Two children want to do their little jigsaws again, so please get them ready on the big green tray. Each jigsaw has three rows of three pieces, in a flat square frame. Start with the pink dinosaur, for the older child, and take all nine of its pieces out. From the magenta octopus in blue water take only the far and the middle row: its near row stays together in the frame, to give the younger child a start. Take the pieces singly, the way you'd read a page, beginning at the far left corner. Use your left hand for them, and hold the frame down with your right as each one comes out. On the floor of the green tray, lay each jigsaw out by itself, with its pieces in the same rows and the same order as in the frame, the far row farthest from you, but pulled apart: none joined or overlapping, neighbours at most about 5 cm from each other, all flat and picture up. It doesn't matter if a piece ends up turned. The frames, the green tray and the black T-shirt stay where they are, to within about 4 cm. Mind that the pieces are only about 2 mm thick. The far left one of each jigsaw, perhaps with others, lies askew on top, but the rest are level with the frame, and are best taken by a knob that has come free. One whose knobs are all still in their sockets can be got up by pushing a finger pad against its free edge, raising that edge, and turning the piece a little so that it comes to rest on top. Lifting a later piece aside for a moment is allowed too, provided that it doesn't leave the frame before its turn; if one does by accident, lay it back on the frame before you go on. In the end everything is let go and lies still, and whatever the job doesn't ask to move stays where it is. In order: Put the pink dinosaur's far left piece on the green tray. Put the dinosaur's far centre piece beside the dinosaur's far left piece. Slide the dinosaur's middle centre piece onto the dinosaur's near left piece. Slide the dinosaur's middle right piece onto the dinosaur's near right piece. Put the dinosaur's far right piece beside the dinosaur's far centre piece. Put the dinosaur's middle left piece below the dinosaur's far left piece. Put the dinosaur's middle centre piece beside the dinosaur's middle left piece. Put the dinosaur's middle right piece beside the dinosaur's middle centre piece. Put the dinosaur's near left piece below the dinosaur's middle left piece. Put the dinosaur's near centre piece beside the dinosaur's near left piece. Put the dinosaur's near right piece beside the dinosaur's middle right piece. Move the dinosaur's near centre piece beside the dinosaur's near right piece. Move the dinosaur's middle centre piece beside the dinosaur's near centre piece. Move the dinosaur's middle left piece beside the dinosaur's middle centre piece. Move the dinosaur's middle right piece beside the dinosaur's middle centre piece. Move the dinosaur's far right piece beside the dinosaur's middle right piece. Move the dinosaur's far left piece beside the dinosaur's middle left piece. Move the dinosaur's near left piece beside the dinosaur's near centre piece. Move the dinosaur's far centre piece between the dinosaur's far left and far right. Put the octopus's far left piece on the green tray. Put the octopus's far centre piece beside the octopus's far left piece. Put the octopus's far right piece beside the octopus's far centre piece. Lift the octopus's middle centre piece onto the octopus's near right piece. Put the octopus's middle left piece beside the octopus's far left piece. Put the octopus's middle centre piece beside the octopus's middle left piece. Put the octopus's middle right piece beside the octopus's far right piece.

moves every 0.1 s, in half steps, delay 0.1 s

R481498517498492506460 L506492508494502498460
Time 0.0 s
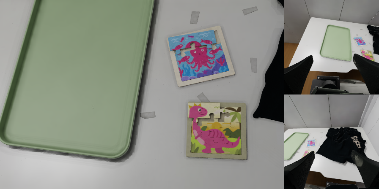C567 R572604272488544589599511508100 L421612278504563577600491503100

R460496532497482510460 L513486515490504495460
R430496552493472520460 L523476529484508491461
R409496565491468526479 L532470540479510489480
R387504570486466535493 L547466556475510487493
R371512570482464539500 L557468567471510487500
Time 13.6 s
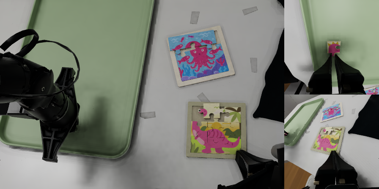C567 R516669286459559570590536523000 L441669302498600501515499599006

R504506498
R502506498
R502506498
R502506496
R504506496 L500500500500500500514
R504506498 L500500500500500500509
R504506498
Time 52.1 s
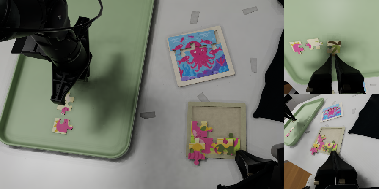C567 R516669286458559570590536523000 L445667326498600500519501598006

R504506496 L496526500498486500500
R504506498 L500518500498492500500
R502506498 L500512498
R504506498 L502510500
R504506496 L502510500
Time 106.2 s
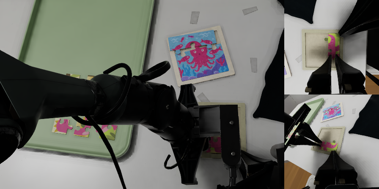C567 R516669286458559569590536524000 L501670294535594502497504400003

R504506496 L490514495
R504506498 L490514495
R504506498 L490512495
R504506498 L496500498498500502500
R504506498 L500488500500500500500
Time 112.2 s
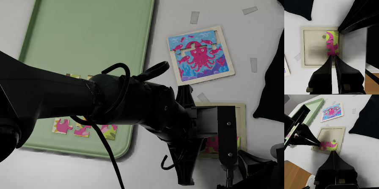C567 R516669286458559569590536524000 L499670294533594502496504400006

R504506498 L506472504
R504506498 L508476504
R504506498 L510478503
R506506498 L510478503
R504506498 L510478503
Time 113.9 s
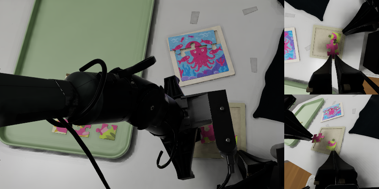C567 R516669286458559569590536524000 L493661296532594510521503402006

R504506498 L374486542502410500500
R504506498 L366502547502410498500
R504506498 L366514545502410498500
R504506498 L394526535502422498500
R504506498 L433526521502442496500
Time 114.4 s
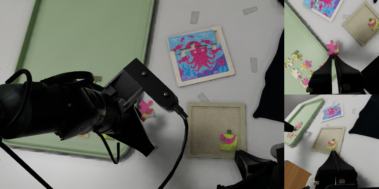C567 R516669286458559569590536524000 L465661305516594529576506435006

R504506498 L453528514502452496500
R504506498 L464530508500458496500
R504506498 L470540501496454496500
R504506498 L476546495496450498500
R504506498 L482544491494458498500
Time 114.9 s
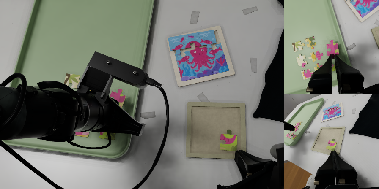C567 R516669286458559569590536524000 L459666309509593536594505465006

R504506498 L487536489496472500500
R504506498 L489526489496488502500
R504506498 L489518487496496504500
R504506498 L489514487496500506500
R504506498 L489514485496500506500
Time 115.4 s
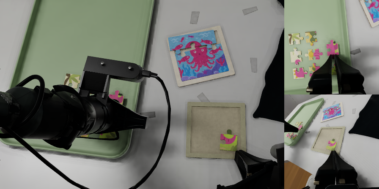C567 R516669286458559569590536524000 L459668309506593537597503477006

R504506498 L489514485494502506500
R504506496 L489514485494502506500
R504506496 L491512488
R506506498 L494508492
R504506498 L496504496
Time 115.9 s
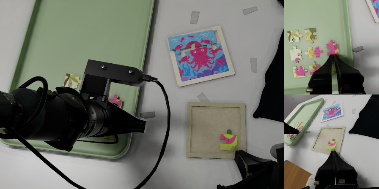C567 R516669286458559569590536524000 L458670307504594535597505476006

R504506498
R504506498
R504506498
R504506498
R504506498 L500498500500500500514
R504506498 L500498500500500500509
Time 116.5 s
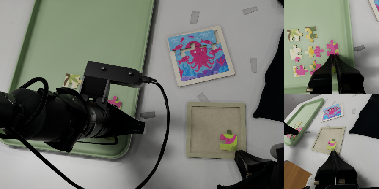C567 R516669286458559569590536524000 L457670307504594534597505476011

R504506498
R504506498
R504506498
R504506498
R504506498
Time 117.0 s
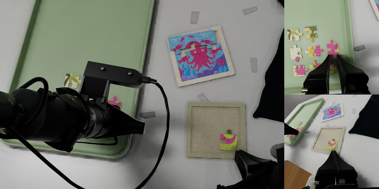C567 R516669286458559569590536524000 L457670307503594534597505476015

R504506498 L506484502498498498500
R502506498 L512468501494496498500
R502506496 L542452502488494499530
R504506496 L572442502484492497530
R504506498 L610446497478494497516
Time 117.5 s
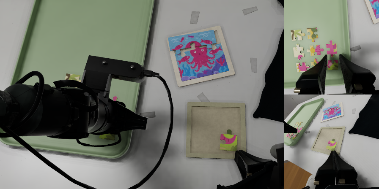C567 R516669286458559569590536524000 L461665307501596529598505479043

R504506498 L634454491478494497500
R504506498 L646472489476494499500
R504506498 L645486485474492503500
R504506498 L645500483472492507500
R504506498 L645508481472492507500
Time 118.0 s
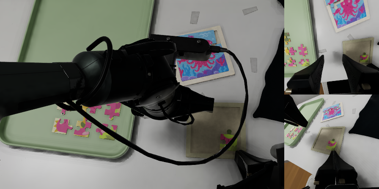C567 R516669286458559569590536524000 L490659305498599513599504484045

R504506498 L627518478476492507500
R504506498 L605524477480494505500
R504506498 L571526478488496501500
R504506498 L547524484496496496500
R504506498 L529518489502496490500
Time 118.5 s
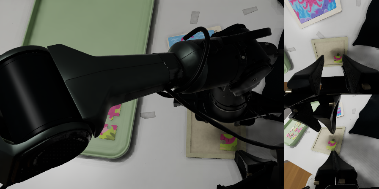C567 R516669286458559569590536524000 L509664300494600500599506486045

R504506498 L522514495507496486500
R504506498 L516508499507496488500
R504506498 L514500503505498490500
R504506498 L514492507506498492500
R504506498 L514490509504498492500
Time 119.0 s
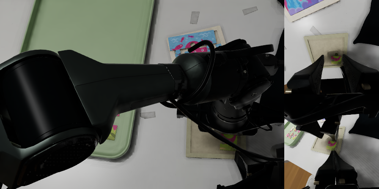C567 R516669286458559569590536524000 L510667298496600500599504487045

R504506498 L514492509504498494500
R504506498 L512492509504498494500
R504506498 L512492507504498494500
R504506498 L510492505
R504506498 L504496504
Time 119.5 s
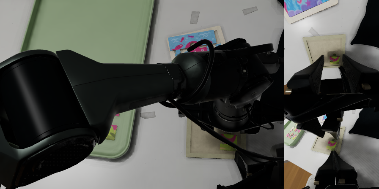C567 R516669286458559569590536524000 L511666299499600502599501488045

R504506498
R504506498
R504506498
R502506496
R502506496 L500508498500500500471
R504506498 L500514494500500500471
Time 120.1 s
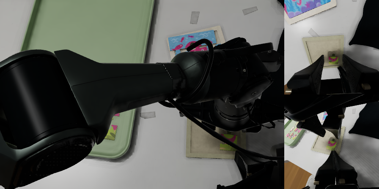C567 R516669286458559569590536524000 L512666299500600502599501488031

R504506498 L500518492500502502485
R504506498 L500522492
R504506498 L498526492
R504506498 L496532496
R504506498 L492534494
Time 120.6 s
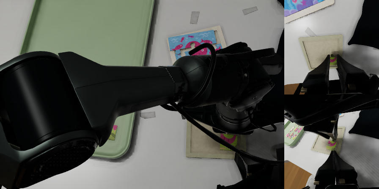C567 R516669286458559569590536524000 L513668299501600503599500488016

R504506498 L488534493496500506500
R504506498 L488528495496500506500
R504506498 L490520495496500506500
R504506498 L492514496498500504490
R506506498 L492514496498500504490
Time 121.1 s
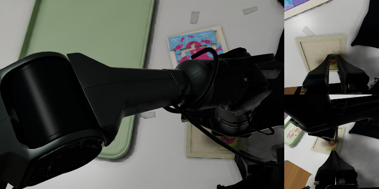C567 R516669286458559569590536524000 L512671298500600502599501488009

R506506498 L492514496
R504506498 L492514496
R502506498 L492514496
R504506498 L492512496
R504506498 L492500504500500502506
R504506498 L493488512
R504506498 L489478519
R504506498 L487468525
R504506498 L491470522
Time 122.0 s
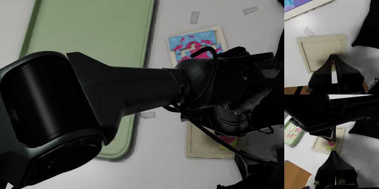C567 R516669286458559569590536524000 L511671299498600501599502489006

R504506498 L501472516
R504506498 L509472512504502494500
R504506498 L510472509504502494500
R504506498 L510472509504502494500
R502506498 L510472509504502494500
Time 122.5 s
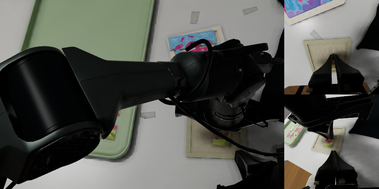C567 R516669286458559569590536524000 L509670301497600501599503489006

R502506498 L508478508502502494500
R504506498 L506486506
R504506498 L502492504
R504506498
R504506496
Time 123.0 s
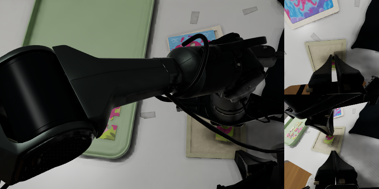C567 R516669286458559569590536524000 L510667302500600502599501488006

R504506496
R504506498
R504506498 L486490507500486500500
R504506498 L471478515500472500500
R504506498 L438470533500446500500
R504506498 L406470549498428502500
R504506498 L375478566498416504500
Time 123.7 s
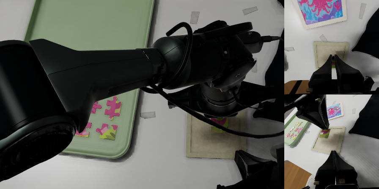C567 R516669286458559569590536524000 L504661307501600503599499511006

R504506498 L358484575498414504500
R502498498 L348494580498414502500
R500488500 L346500582500414502500
R501476512498492496500 L348512582500414502500
R501462524500486498500 L352520583502416500500
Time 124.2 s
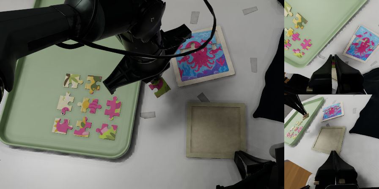C567 R515669286458561567590535524000 L473658324497600501574502568006

R499454564504474502500 L370534575502416500500
R497446598510466505500 L385544566500416500500
R494450622512460507500 L418554544498426502500
R488456631514456507500 L447556527498436502500
R485462633516454509500 L477546515500456502500
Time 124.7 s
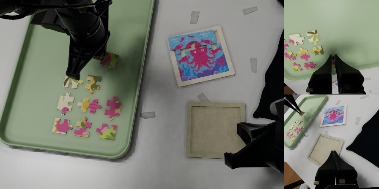C567 R517666303447565554584536540000 L452665336497600499526502597006

R487468633516454509500 L489538511502472500500
R489476603514460509500 L494528506502486500500
R492484577510468509500 L496520504
R492486548508478508500 L496516500
R492486534506486508500 L498514496
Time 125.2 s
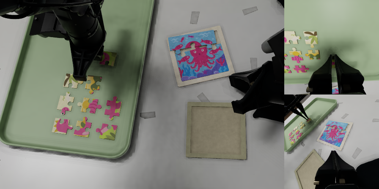C567 R516667322432561540569536562000 L451668338497600500515500599006

R493480522506494510500 L498514496
R493476516506500510500 L498512496
R493472514506502510500 L496508496
R493470514506502510500 L498506496
R493470514506502510500 L498504496
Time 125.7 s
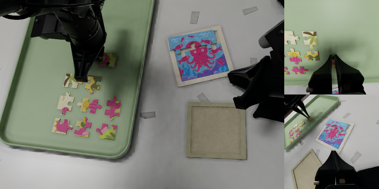C567 R516668323431562537567537564000 L451669338497600500514501599006

R493470514508504510500
R493472514508502510500
R493476510506502508500
R496484508504502506500
R498490506
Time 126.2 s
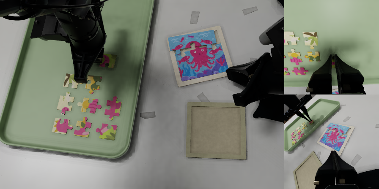C567 R515665325429559539566537565000 L451670337497600499514501599006

R500496502
hold
hold
hold
hold
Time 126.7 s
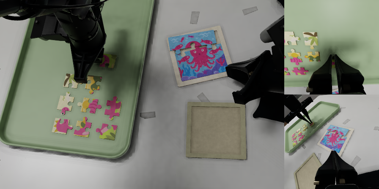C567 R515664325429558540566537565000 L451670337497600499514501599006

L500498500500502500514
L500500500500500500509
hold
hold
hold
